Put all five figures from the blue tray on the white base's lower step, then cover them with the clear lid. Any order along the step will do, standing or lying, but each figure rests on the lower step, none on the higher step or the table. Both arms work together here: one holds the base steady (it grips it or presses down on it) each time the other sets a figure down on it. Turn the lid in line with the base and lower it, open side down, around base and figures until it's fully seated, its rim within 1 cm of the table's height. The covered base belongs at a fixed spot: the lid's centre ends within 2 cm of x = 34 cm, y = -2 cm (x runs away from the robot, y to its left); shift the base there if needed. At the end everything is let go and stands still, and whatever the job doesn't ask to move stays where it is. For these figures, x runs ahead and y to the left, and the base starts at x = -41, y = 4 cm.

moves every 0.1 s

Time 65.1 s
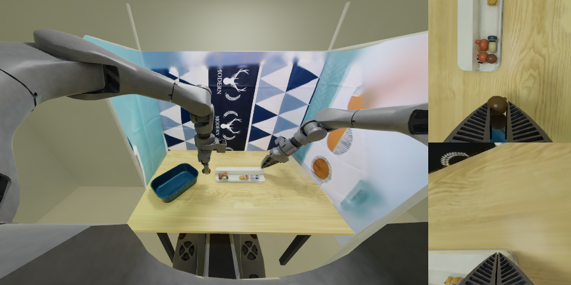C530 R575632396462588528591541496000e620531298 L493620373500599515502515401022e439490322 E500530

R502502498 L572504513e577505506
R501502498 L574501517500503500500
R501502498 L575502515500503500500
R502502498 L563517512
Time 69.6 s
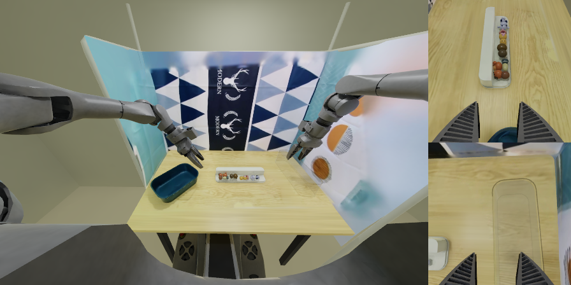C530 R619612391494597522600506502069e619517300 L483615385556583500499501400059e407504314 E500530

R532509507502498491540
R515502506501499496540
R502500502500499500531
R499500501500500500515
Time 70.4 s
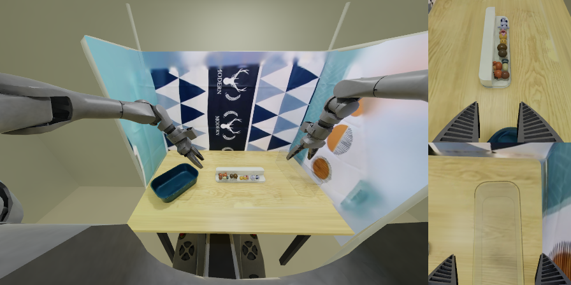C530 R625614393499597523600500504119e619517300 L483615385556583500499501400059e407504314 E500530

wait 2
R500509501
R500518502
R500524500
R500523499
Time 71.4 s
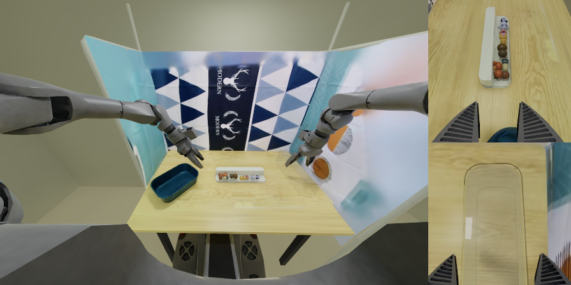C530 R625625392500597522600500503116e619520300 L483615385556583500499501400059e407504314 E500530

R496494507501499500492
R497497503500499500492
R499499500500500500492
R501499499500500500492
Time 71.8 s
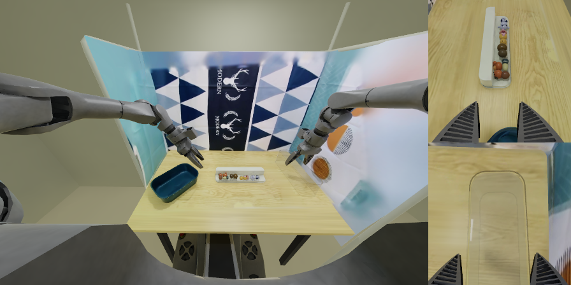C530 R625624393499597523600500504103e619519300 L483615385556583500499501400059e407504314 E500530

R500498500500500500492
R500498500500500500492
R500487500500500500495
R500477500500500500495
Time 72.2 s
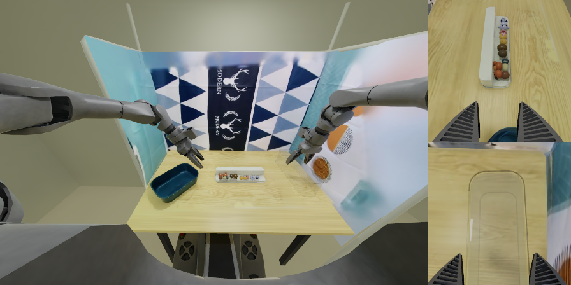C530 R625621393499597523600500504101e619517300 L483615385556583500499501400059e407504314 E500530

R494463501500497500506
R487453501500494500500e497470499
R464466502501483500500e498471498
R444480505502473500500
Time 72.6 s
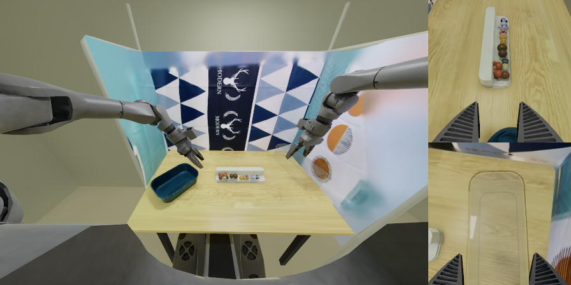C530 R615608392496598522598499521101e619509300 L483615385556583500499501400059e407504314 E500530

R435493502501469501500
R437497500501470501500
R437497499501470501500
R437498498501469500500
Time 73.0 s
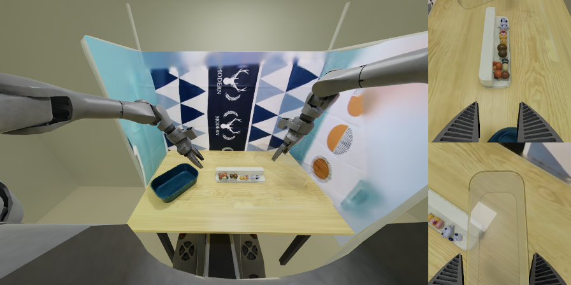C530 R590607391486597518580500560101e616504301 L483615385556583500499501400059e407504314 E500530

R437498499501469500500
R436498498500469500500
R437499498500470500500
R437502496500470500500
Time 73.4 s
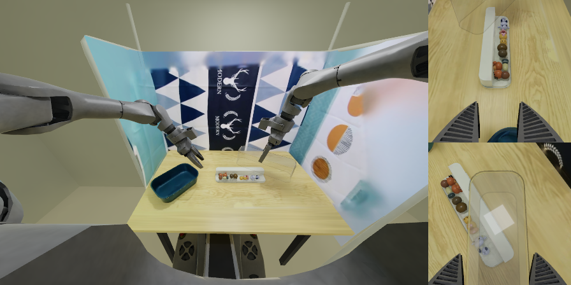C530 R566607390480597511548500588101e610501307 L483615385556583500499501400059e407504314 E500530

R437502496500470500500
R438501496500470500500
R448501497500475500500
R456502497500479501500
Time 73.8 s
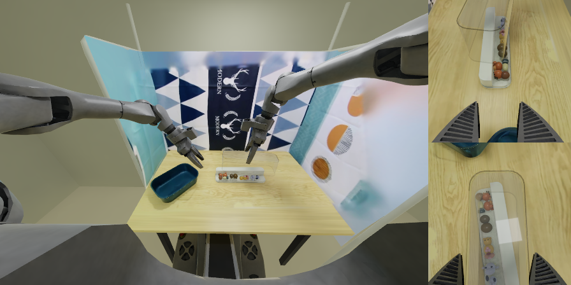C530 R544607388478597503512499599101e600500315 L483615385556583500499501400059e407504314 E500530

R471506499500486500500
R481510499500492500500
R490507499500496500500
R495502499
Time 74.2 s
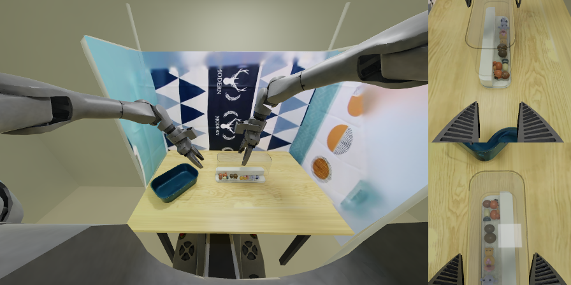C530 R538609388478598501502500600101e597502317 L483615385556583500499501400059e407504314 E500530

R497500501
R497500501
R497500500
R497500500
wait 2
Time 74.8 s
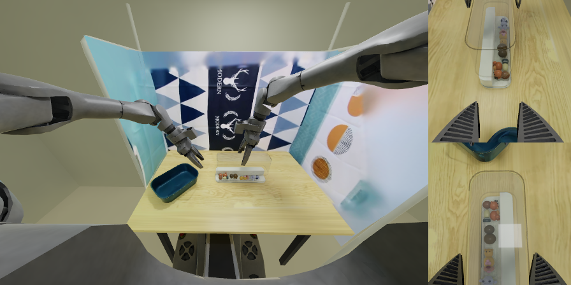C530 R537609388478597501501499600101e596502318 L483615385556583500499501400059e407504314 E500530

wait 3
R497503500500500500508
R495506500
R498508500
R501509500
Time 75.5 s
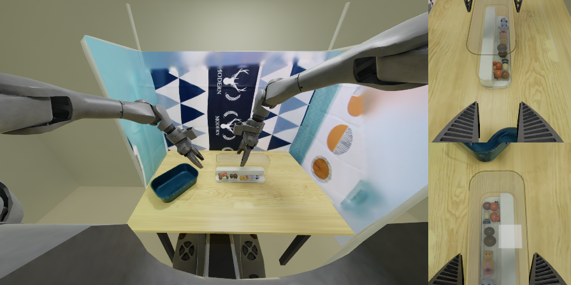C530 R536611388478597501500499600101e596503318 L483615385556583500499501400059e407504314 E500530

R501511501498501501500
R501513502
R500514501497501500500
R500515501496500500500
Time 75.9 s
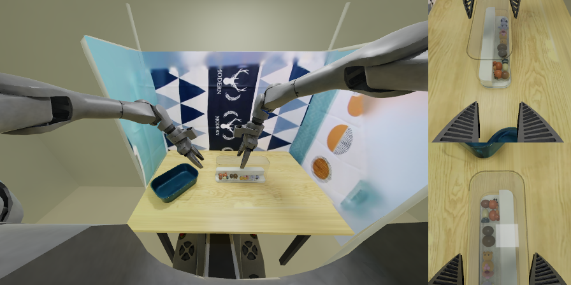C530 R537616389477597498501503600101e594507320 L483615385556583500499501400059e407504314 E500530

R499515502496500500500
R500515502496500500500
R500512501
R500510500
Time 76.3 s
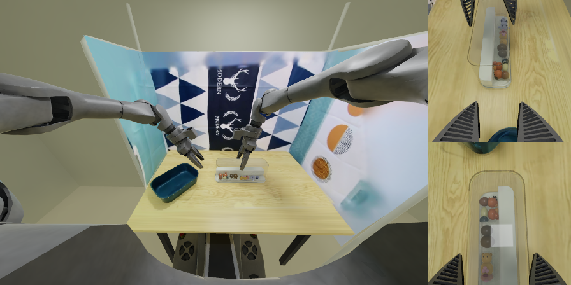C530 R537621389477597494501507600101e591512322 L483615385556583500499501400059e407504314 E500530

R499506499
R500504500
R500503499
R500502498
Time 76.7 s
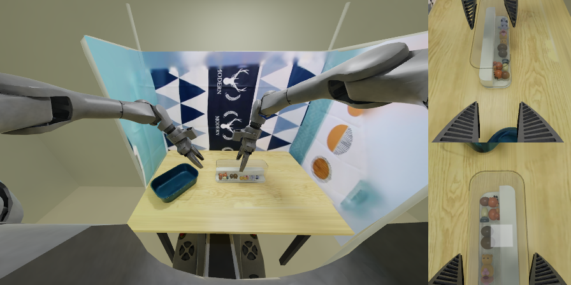C530 R536622389477597493501507600101e591512322 L483615385556583500499501400059e407504314 E500530

R501502496503500500500
R502502496505501500500
R503501496504501499500
R503501497503501499500
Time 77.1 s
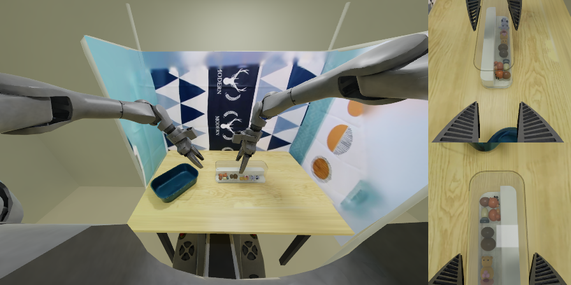C530 R536623387477597499500501600101e594510320 L483615385556583500499501400059e407504314 E500530

R503500499502501500516
R504499500501501500516
R504500500500501500510
R503500500
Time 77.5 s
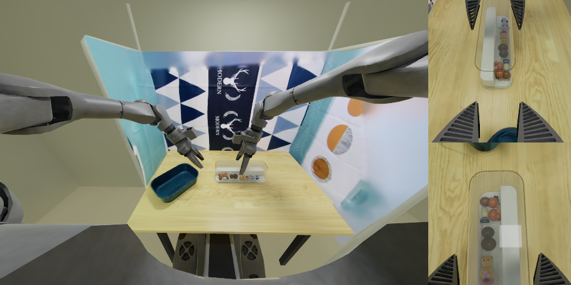C530 R536623387477597500501500600115e596509319 L483615385556583500499501400059e407504314 E500530

R503491500
R502481501
R502468500
R503459500
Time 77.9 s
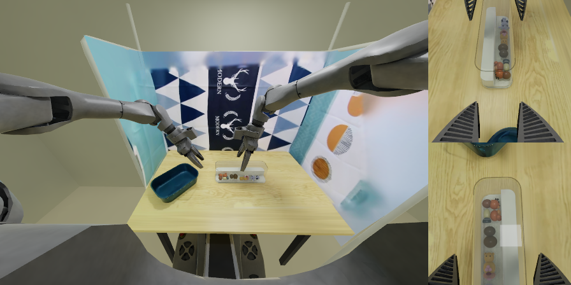C530 R537612386477597500501501600115e596504318 L483615385556583501499501400059e407504314 E500530

R503465501
R502474502
R501487500
R500495500
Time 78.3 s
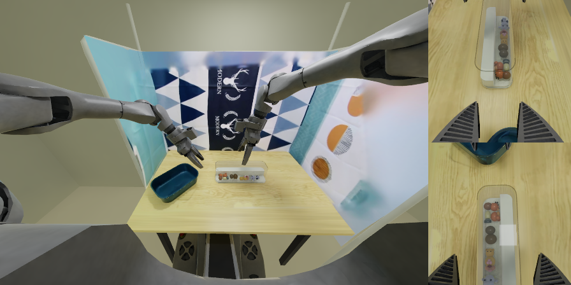C530 R537606387477597500501500600115e597500317 L483615385556583501499501400059e407504314 E500530

hold
hold
hold
hold
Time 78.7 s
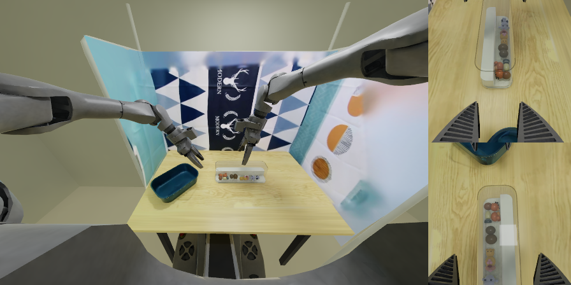C530 R537606387477597500501500600115e597500317 L483615385556583501499501400059e407504314 E500530

hold
hold
hold
hold
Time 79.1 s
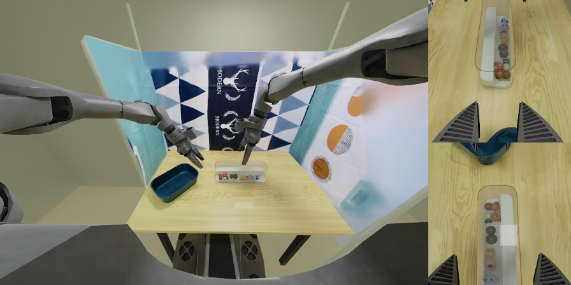C530 R537606387477597500501500600115e597500317 L483615385556583501499501400059e407504314 E500530

hold
hold
hold
hold
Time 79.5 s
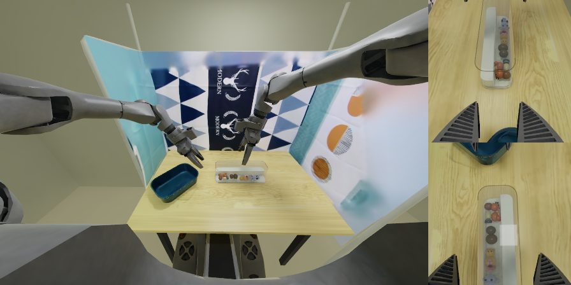C530 R537606387477597500501500600115e597500317 L483615385556583501499501400059e407504314 E500530

done
